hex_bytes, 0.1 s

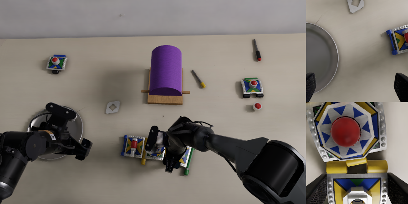R 48 848 214, -4 100 1, 33 0 94, 72. L -247 698 215, 15 93 34, 92 0 -39, 98. Camera 872, -2 90 43, 100 3 0

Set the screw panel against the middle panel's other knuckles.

81780880080980674EB01800800800800800800000
